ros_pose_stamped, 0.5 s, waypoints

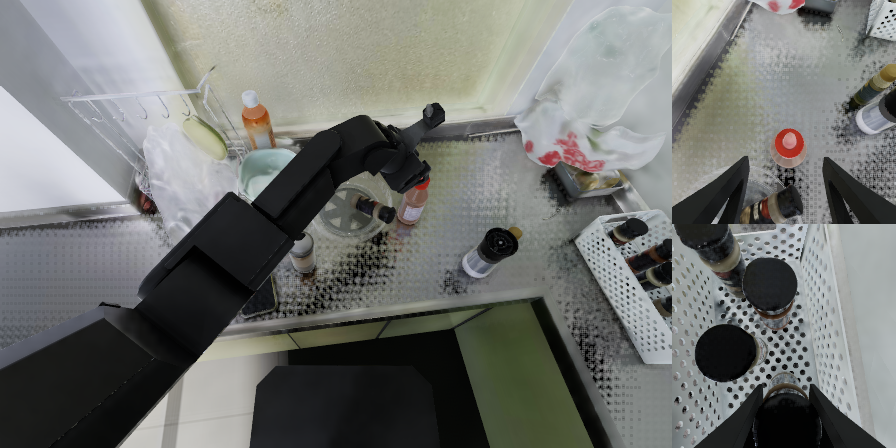R 380 -648 102, 51 -1 -86, 0 -100 1, 35. L 594 -126 190, 30 -64 -70, -91 -42 0, 56. Base. Camera 218 25 639, 49 0 -87, 0 -100 0
right_pose: {position: {x: 0.3805, y: -0.6484, z: 0.1021}, orientation: {x: 0.964, y: 0.003, z: 0.267, w: 0.004}}
right_gripper: {position: 0.0353}
left_pose: {position: {x: 0.5942, y: -0.1264, z: 0.1900}, orientation: {x: 0.777, y: -0.498, z: 0.326, w: 0.206}}
left_gripper: {position: 0.0556}
base: {forward: 0.0000, left: 0.0000, turn_left: 0.000}

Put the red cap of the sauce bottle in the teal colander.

right_pose: {position: {x: 0.3722, y: -0.6492, z: 0.0926}, orientation: {x: 0.966, y: -0.003, z: 0.259, w: 0.003}}
right_gripper: {position: 0.0000}
left_pose: {position: {x: 0.5961, y: -0.1266, z: 0.1913}, orientation: {x: 0.777, y: -0.498, z: 0.326, w: 0.206}}
left_gripper: {position: 0.0558}
